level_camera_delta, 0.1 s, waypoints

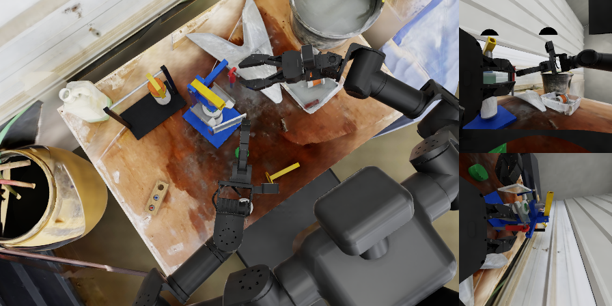R 38 1027 364, -97 25 -6, -6 0 100, 46. L 46 1042 215, 9 1 100, 0 100 -1, 26. Camera 1210, 0 99 12, 100 0 0

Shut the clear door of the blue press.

R500502500500502499499 L492499521501494500490
